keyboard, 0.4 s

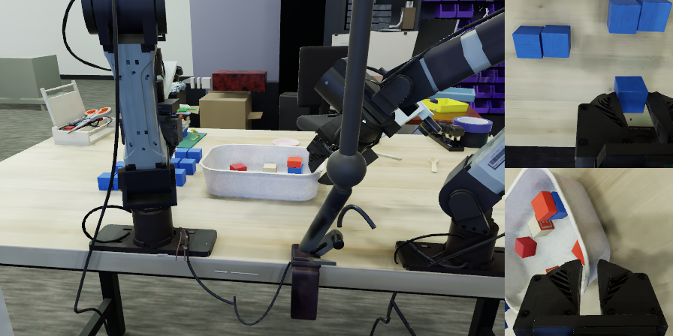R 132 291 731, -25 72 65, 61 64 -47, 16. L -198 263 751, 0 100 -1, 100 0 -8, 29. Camera 349, 0 36 93, 100 0 0

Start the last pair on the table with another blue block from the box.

R> x1 L> a3 f25 s3 k1 x12
